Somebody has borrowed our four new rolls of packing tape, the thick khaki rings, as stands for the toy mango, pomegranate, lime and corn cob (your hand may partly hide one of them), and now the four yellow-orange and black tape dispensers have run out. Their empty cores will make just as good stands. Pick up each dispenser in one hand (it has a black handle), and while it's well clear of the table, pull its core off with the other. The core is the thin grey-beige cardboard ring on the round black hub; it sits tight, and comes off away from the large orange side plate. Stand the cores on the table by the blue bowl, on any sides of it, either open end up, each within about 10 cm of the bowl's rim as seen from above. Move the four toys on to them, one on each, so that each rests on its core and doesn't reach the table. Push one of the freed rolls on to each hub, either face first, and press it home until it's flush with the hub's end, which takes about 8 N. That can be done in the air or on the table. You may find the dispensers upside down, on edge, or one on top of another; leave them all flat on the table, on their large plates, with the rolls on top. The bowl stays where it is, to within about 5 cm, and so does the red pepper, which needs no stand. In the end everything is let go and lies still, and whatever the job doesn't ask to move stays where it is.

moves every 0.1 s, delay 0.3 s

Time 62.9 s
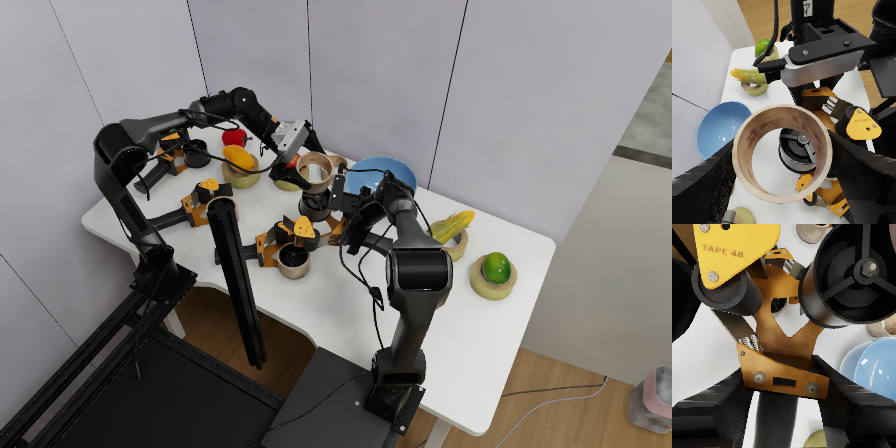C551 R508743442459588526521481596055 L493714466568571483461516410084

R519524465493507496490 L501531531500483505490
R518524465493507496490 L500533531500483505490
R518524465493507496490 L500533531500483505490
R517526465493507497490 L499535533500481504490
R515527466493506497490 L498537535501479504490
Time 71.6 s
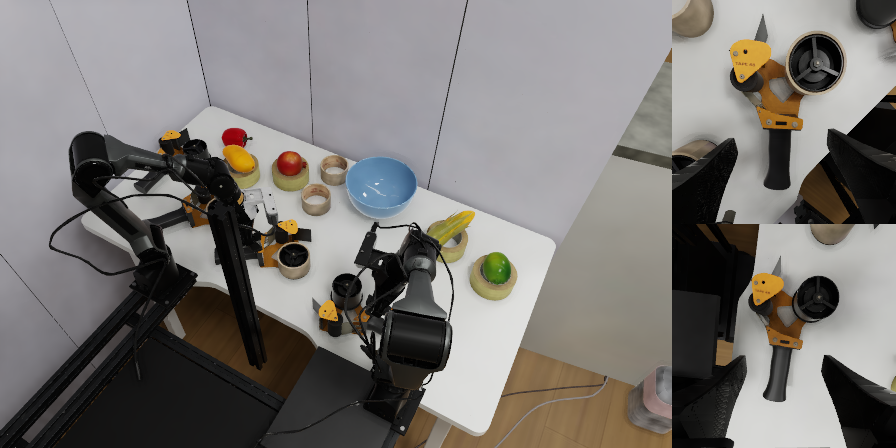C551 R524751406472595512538500593080 L453760457521597508530501405096

hold
hold
L503514500500500499489
L505528501500500499489
L504526501500500499494
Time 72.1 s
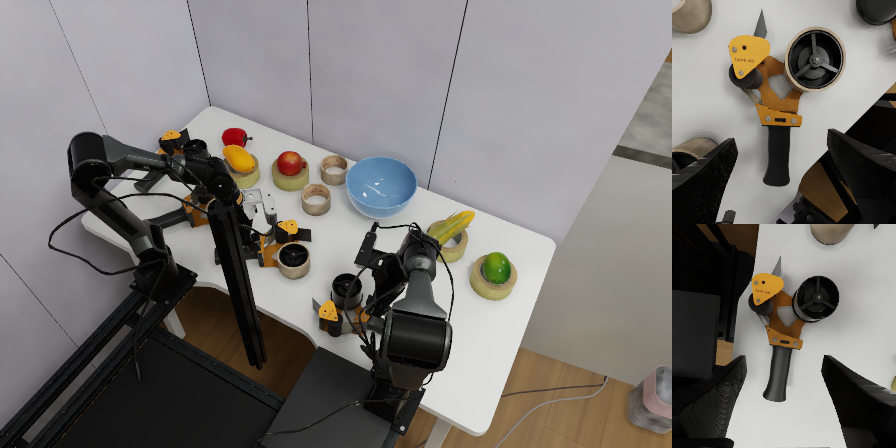C551 R524751406472595512538500593080 L452759456520598507530501405096

L505527502
L505526502
L504522502
L503520502
L503518502
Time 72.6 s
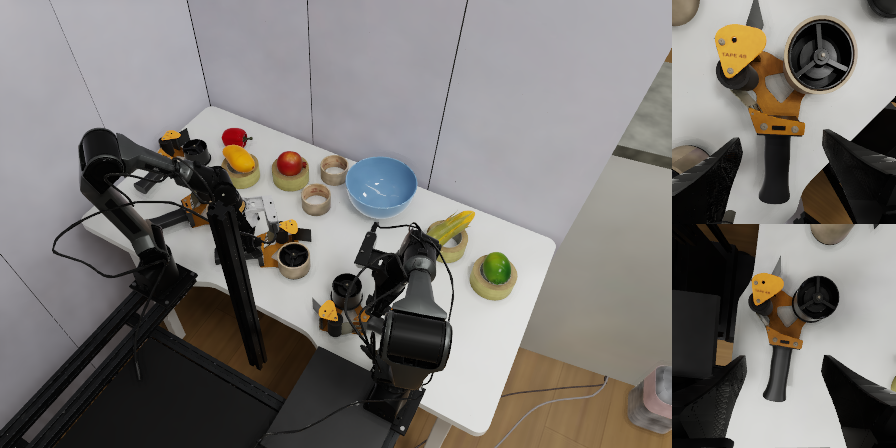C551 R524751406472595512538500593080 L453768456521598507530500405086

L503518502
L502514502
L501512502
L500512501
L500513501
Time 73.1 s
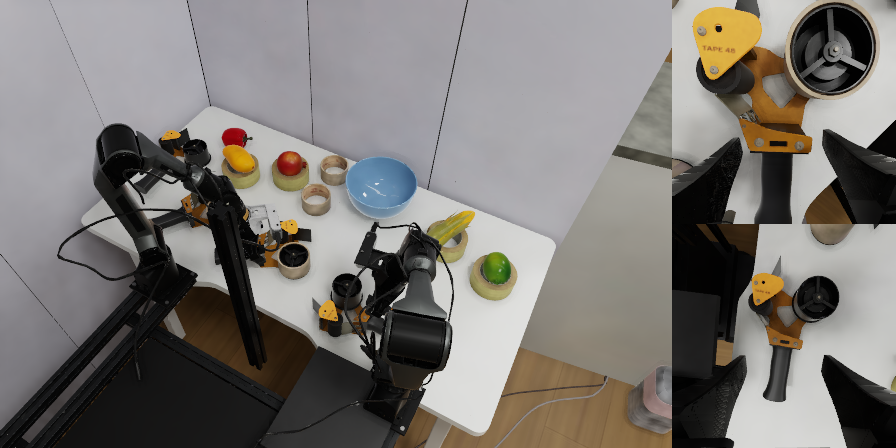C551 R524751406472595512538500593080 L454775457521597507530500405086

L501513501
L501512502
L500510502
L499507501
L499505501
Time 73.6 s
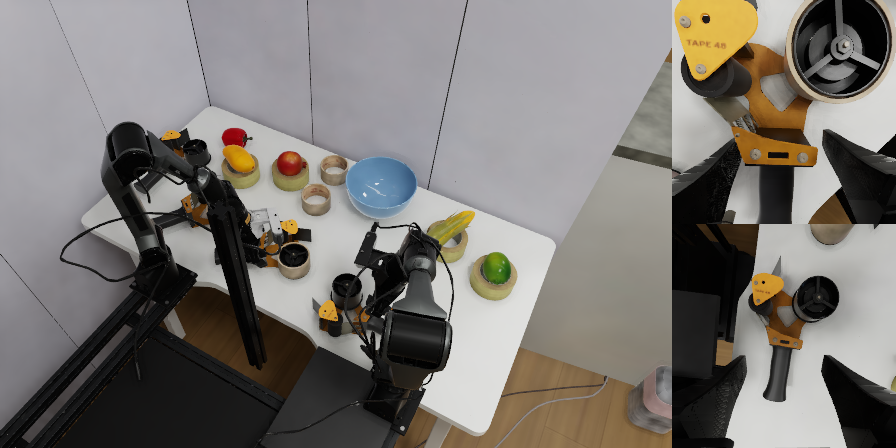C551 R524751406472595512538500593080 L455778457522597507530500405086

L499504501
L499504501
L499504501
L499503501
L499502500
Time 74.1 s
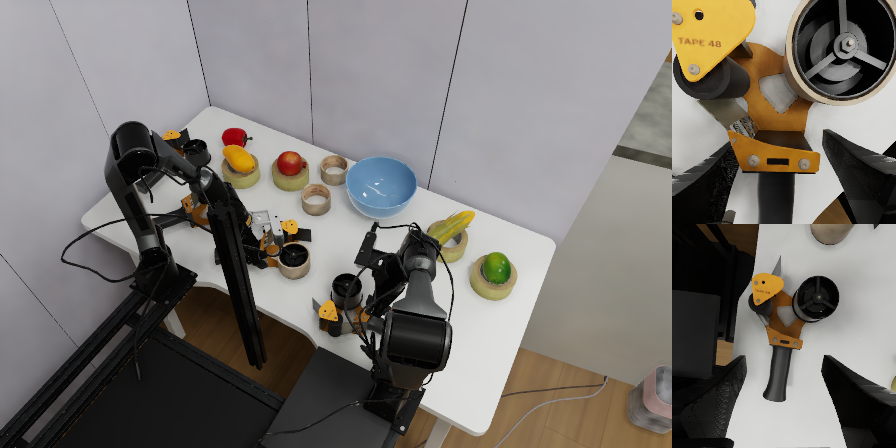C551 R524751406472595512538500593080 L455779457522597507529500404086

hold
hold
hold
R500500500500500500517 L500500500500500500460
R500500500500500500517 L500500500500500500460
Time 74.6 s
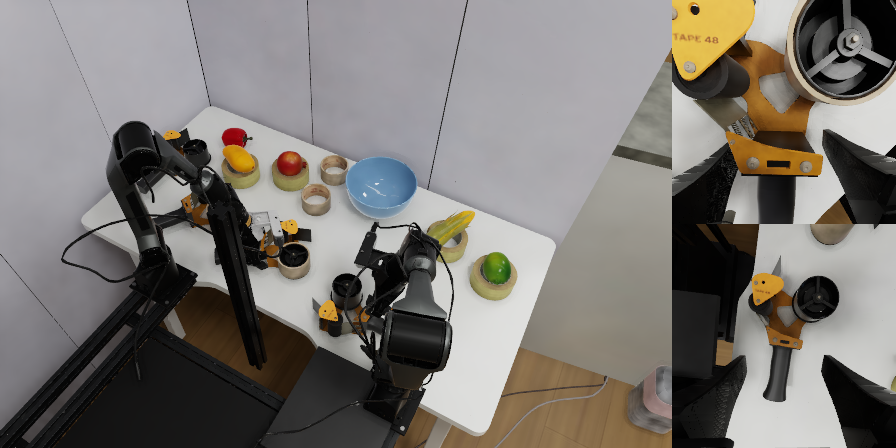C551 R524751406472595512538500593080 L455780457522597507529500404086

R500500500500500500508 L500500500500500500460
L500500500500500500476
L500500500500500500476
L500500500500500500476
R496484514505503501500 L501483500
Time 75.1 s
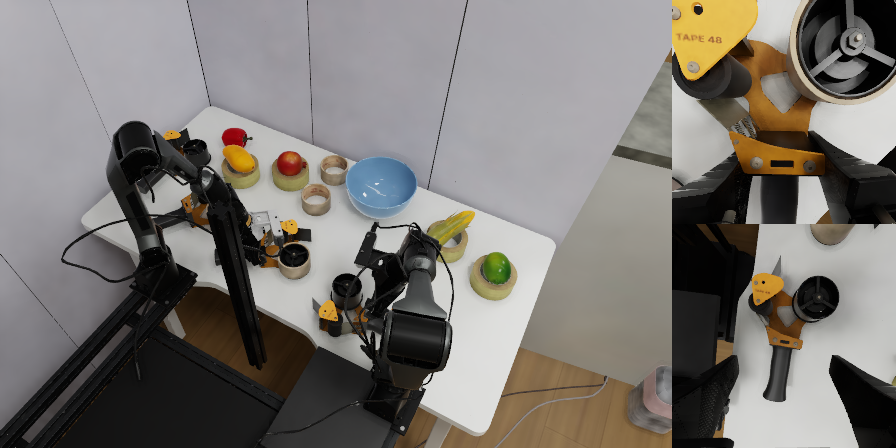C551 R524751406472595512538500593097 L455780457522597507530500405055

R491468527510505503500 L502466500500500499490
R486455534514506506500 L513452502501504497490
R481450534515506508500 L525445505502508495490
R478448530514506509500 L541443508503513492490
R477448527514506510500 L549445507503517491490
R474453527512504512500 L554448504502521489490
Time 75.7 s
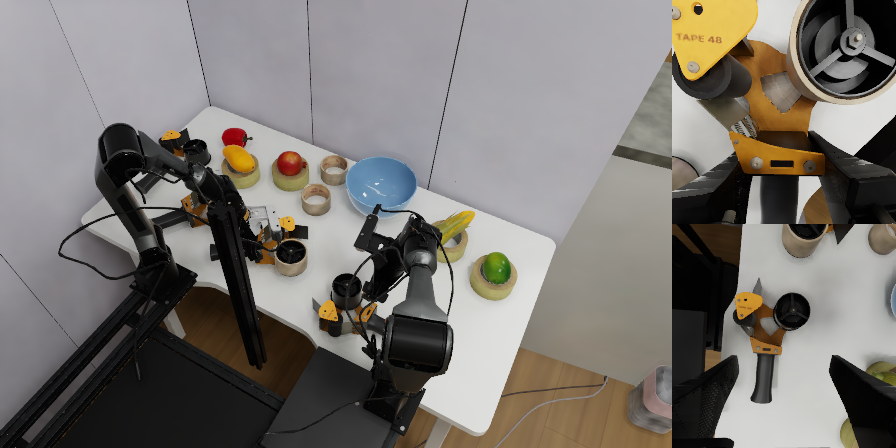C551 R522739416470592527544489589097 L455771457519598505528499404055

R472458528510503514500 L556451502502522489490
R470470528507500515500 L552457500501522489490
R471482529504500515500 L545461499501519490490
R474490529503499513500 L538466499501516491490
R482494521502500509500 L525474499501510493490
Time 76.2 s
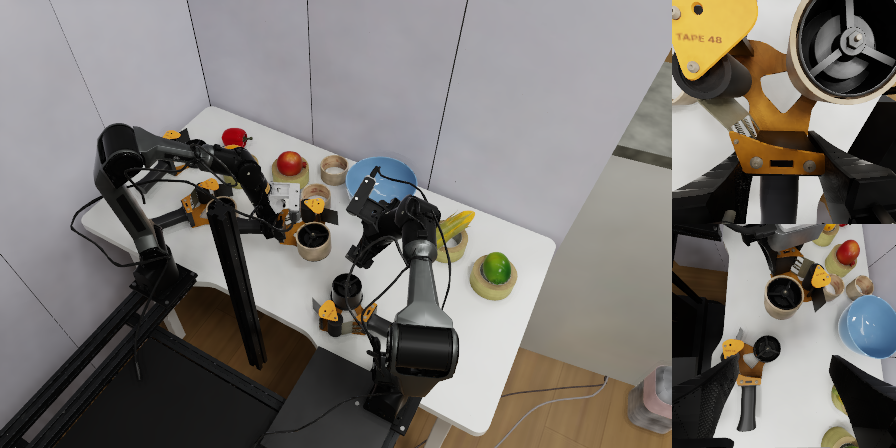C551 R513720427459581542551482584097 L474754459530595500501499400055

R484498519502499508500 L521477499501508493490
R485500519501499507500 L519477499501507493490
R485501520501498507500 L520476499501507493490
R486501518501499506500 L519476500501506493490
R488500516502499506500 L517478500501505493490
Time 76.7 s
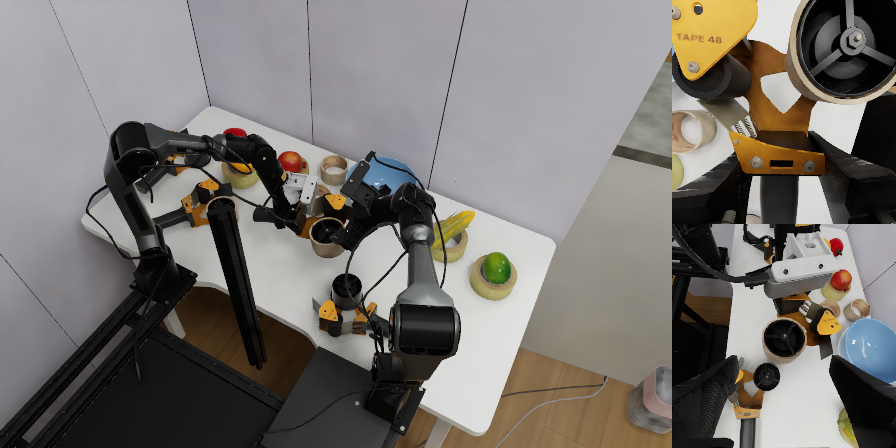C551 R506718434449575542553488584097 L483748458534594494484499401055

R489500514502499505500 L515479499501504493490
R490500513502499504500 L514480499501503494490
R491500512501499504500 L514480499501503494490
R491501512501499504500 L514480499501504494490
R492501511501500504500 L513480499501503494490
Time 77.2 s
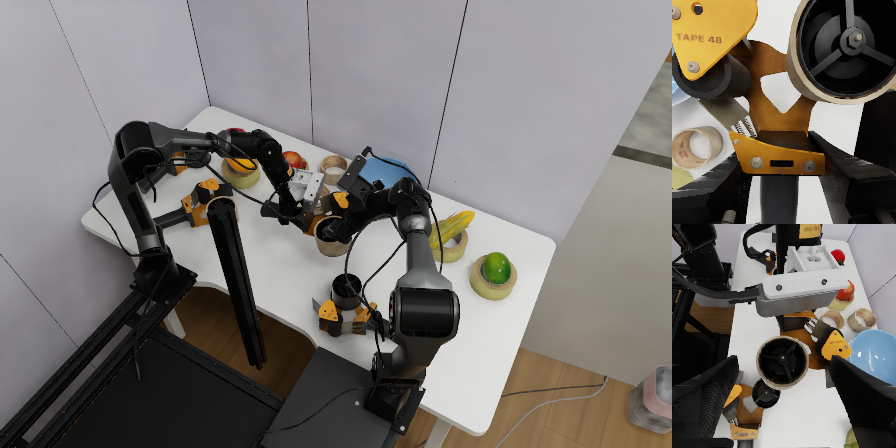C551 R502719439443571541552492585097 L487745458536593492478500403055

R494500509 L511482499500502494490
R495500507 L509483499500501494490
R496500505 L508484499500501495490
R497500505 L508484500501500495490
R497500505 L508484500501500495490
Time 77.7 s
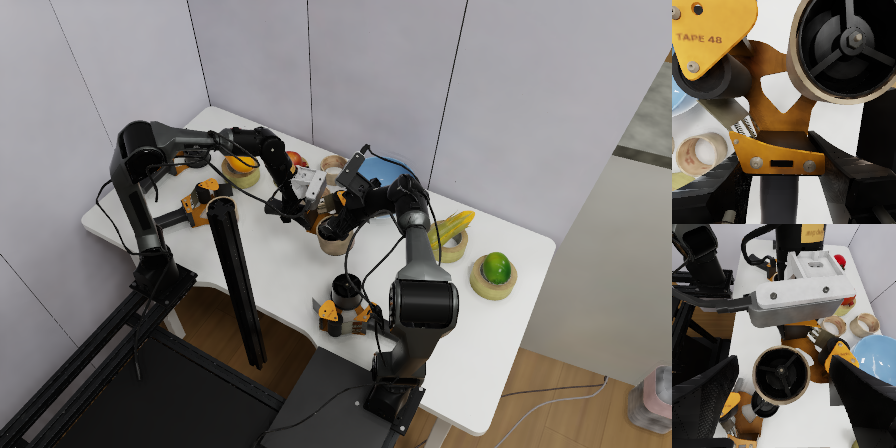C551 R501719441441569541552494585097 L489744458537592491474501403055

R497500505 L507486500500500495490
R497500504 L504489499500500496490
R498500503 L502492499
L501495500
L501498501
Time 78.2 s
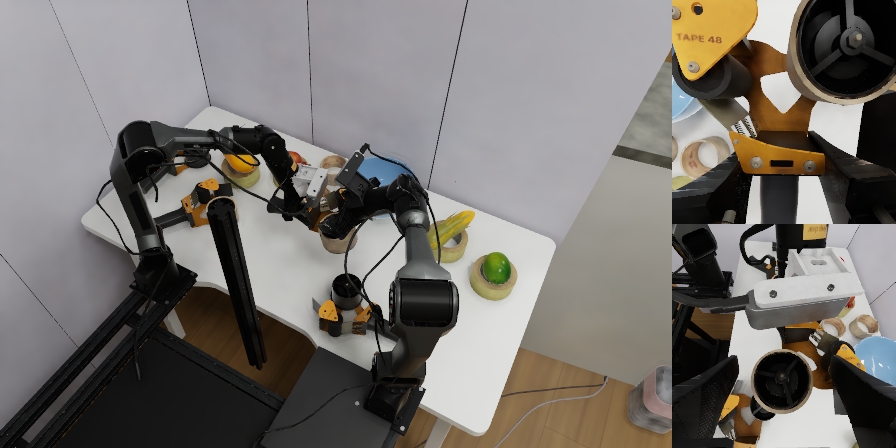C551 R500719442440569541552494585097 L491741458540591490474501403055

hold
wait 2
R501511497500498500500
R502520495
R502520495
R504521496
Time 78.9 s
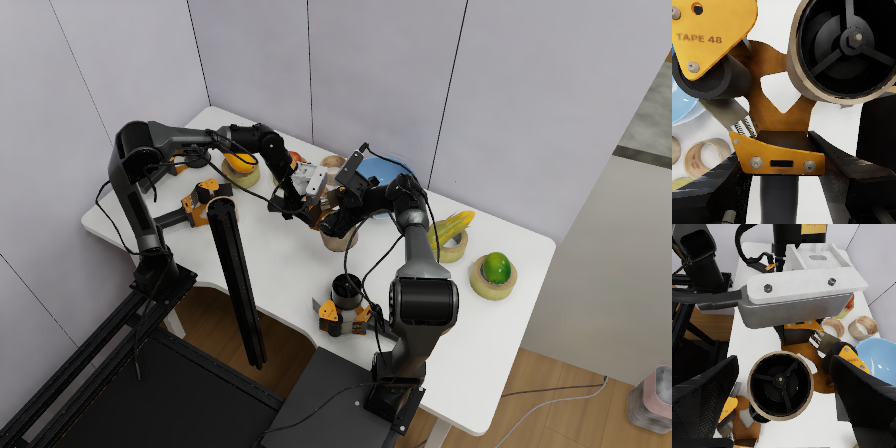C551 R500719443440568542551493586097 L491740458541591491474502403055

R505520498
R506519498
R505515498
R505513498
R504512498
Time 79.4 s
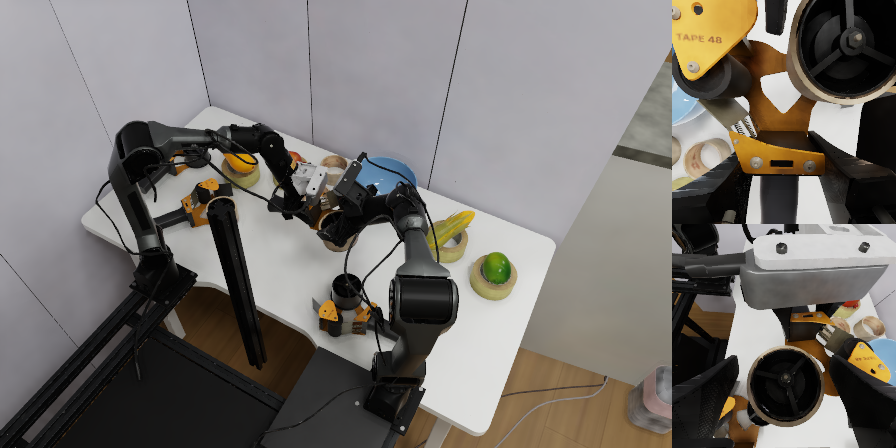C551 R500726441439568541549492587097 L491740458541591491474502403055

R504513497
R505514497
R505514497
R504512498
R503509498
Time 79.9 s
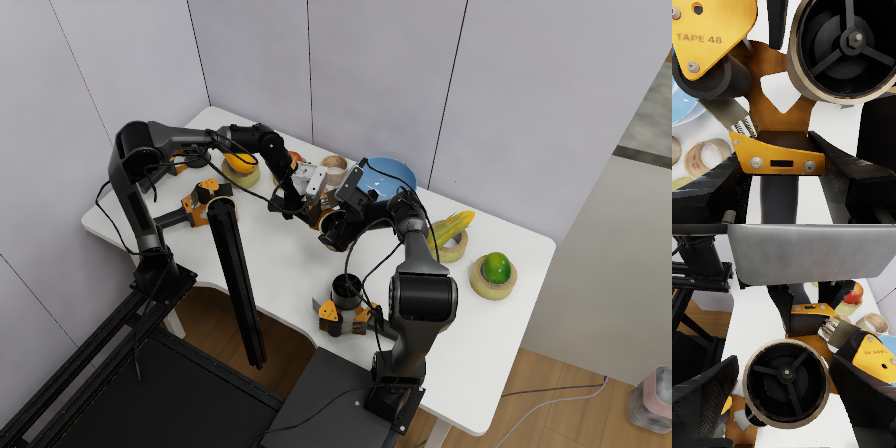C551 R501729441439567541549492587097 L491740458541591491474502403055

R503507497
R503506497
R503505497
R503505497
R503505497
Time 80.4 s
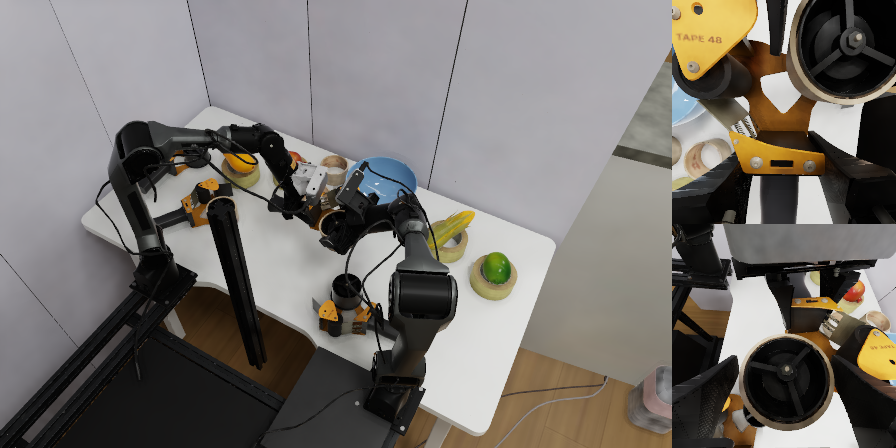C551 R501731441439567541549492587097 L491740458541591491474502403055

R502504498
R501502498
hold
hold
hold
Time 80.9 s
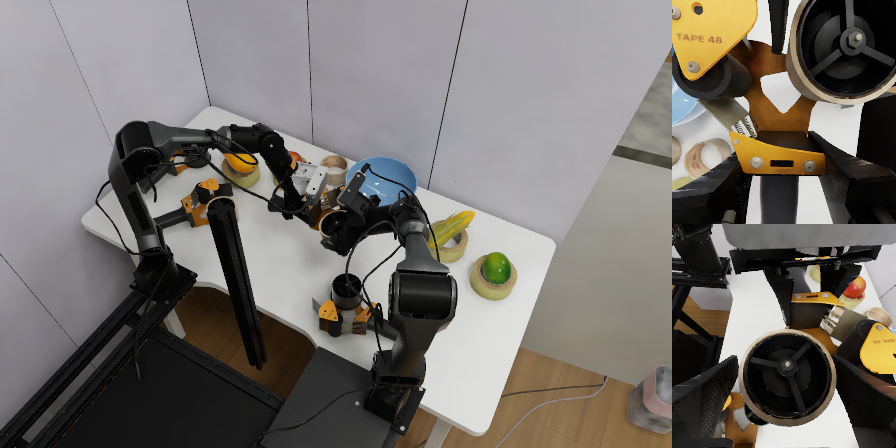C551 R502732441439568541550493586097 L491740458541591491474502403055

hold
R500500500499499500469
R500500500499499500469
R500500500500499500483
R499500500500499500484
R499500500500499500484
hold
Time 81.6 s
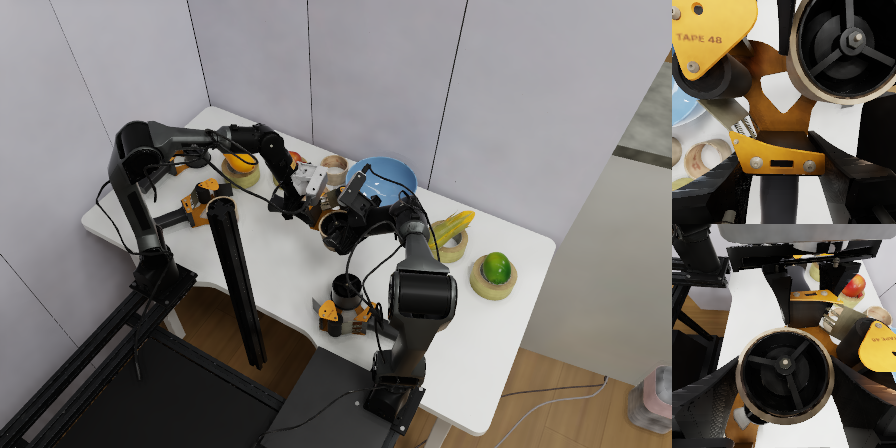C551 R502733441439568541551493586083 L491740458541591491474502404055

R498492500
R496484500
R494475500
R493467501
R490460501 L498504500
R488453500502501502490 L497507500
R488460500503500503490 L497509499500501503490
R490469499504500503490 L497509499500501504490
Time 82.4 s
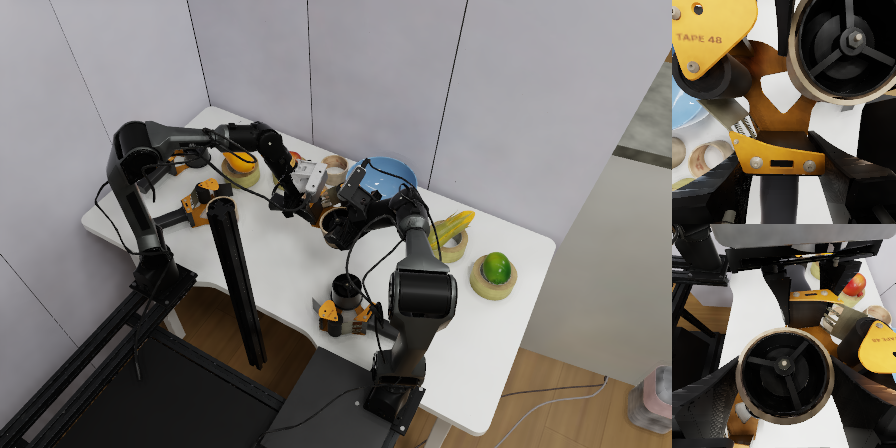C551 R503729442441571538550495587083 L492737458544589491475503403055

R491477499505500503490 L497508499500501503490
R492479499505500503490 L497507499500500503490
R494482499504500502490 L497503500
R496488499503500502490 L501495499
R497493498 L503492499
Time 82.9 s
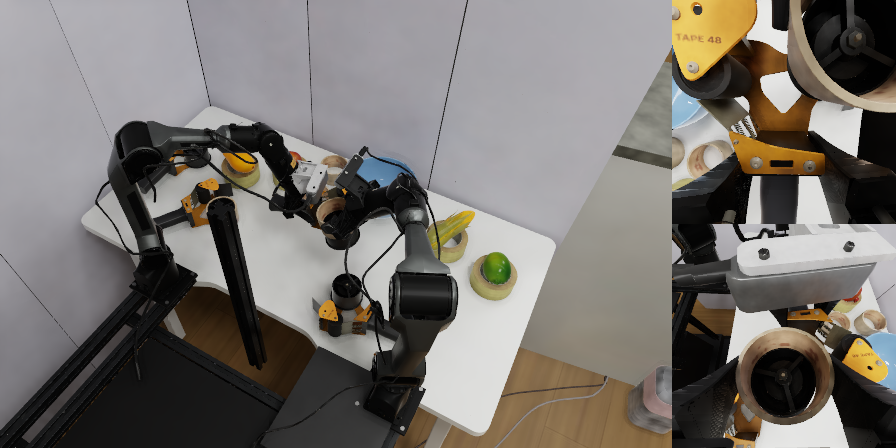C551 R500721442440570539550495586083 L491741458541591491474502403055

R498497499 L503492499
L502492499
L502493500
L502495500
L501497500
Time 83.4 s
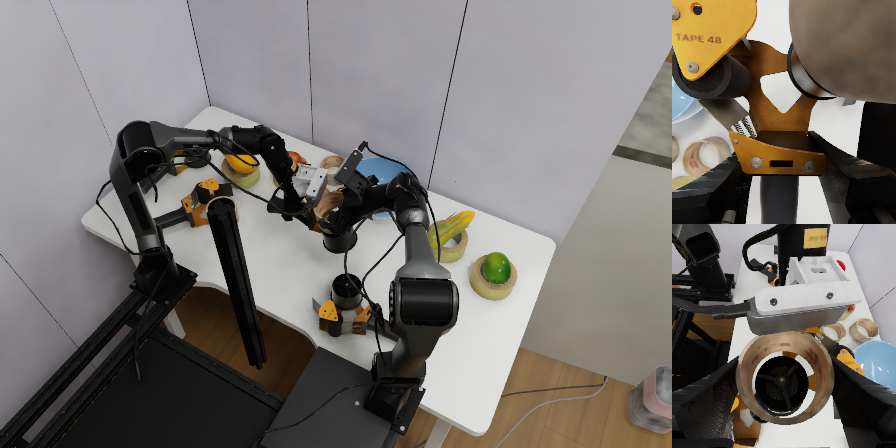C551 R499718442439568541551493586083 L490741458540591491474502403055

hold
hold
hold
hold
hold
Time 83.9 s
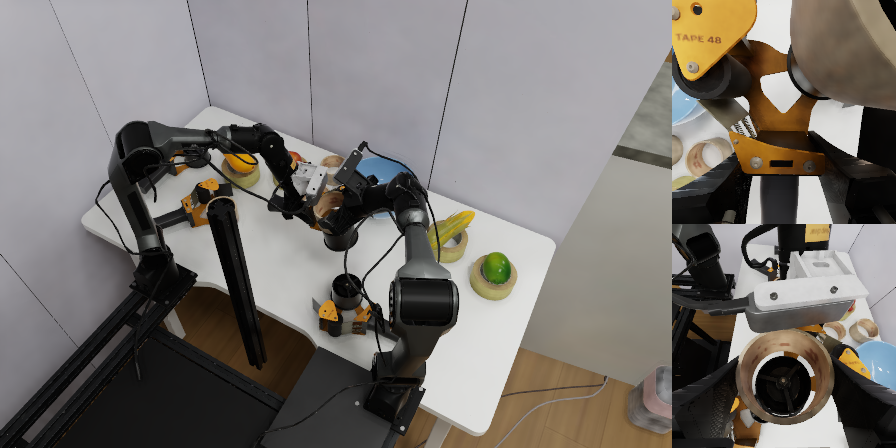C551 R499718442439568541551494586083 L491740458541591491474503403055

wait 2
R504499489
R508499478499502500490
R508502483498504500490 L486506501500498502490
R509506494498507500490 L472511503500496504490
R509510503497508499490 L461515505500494505490
R509509506498507499490 L469513506501495504490
R510512514499510498490 L469514506502495504490
R511516520499512498490 L467515506502494504490
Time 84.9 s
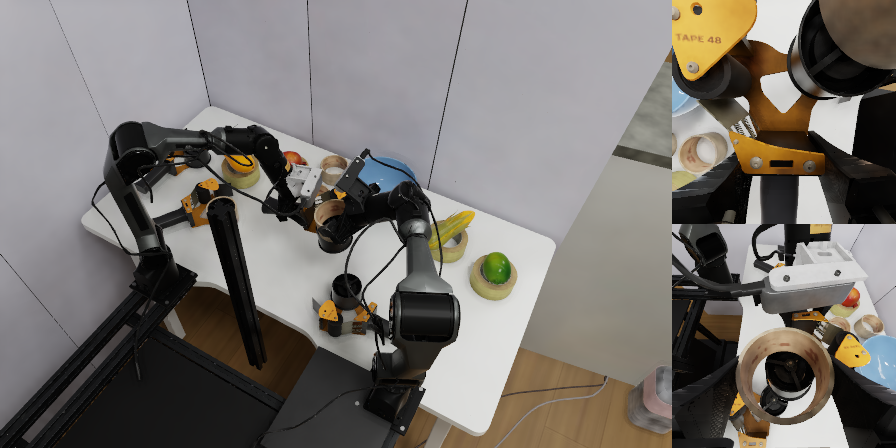C551 R500718436439568541553497585083 L484742457539592491477500403055

R511520525498514498490 L461518505502493505490
R509518521497511498490 L469515505502495504490
R508520522497512498490 L469516503502495504490
R508522524498513498490 L466517502502495504490
R509525527498514498490 L460519501501494505490
